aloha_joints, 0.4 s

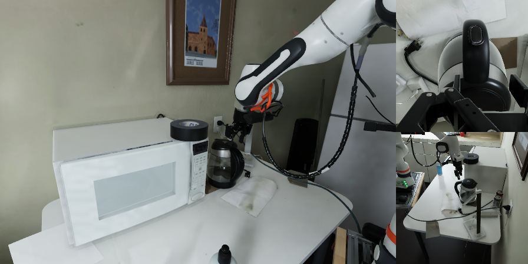R joints -12 6 -10 -125 0 143 -3, 553 -224 248, 16 -6 -98, 35 94 0, 64. Camera 191 545 551, 58 -76 -30, -79 -61 4
[-0.213, 0.109, -0.169, -2.190, 0.007, 2.498, -0.045, 0.73]

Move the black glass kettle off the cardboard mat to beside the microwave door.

[-0.217, 0.200, -0.173, -2.209, 0.059, 2.603, -0.141, 0.73]
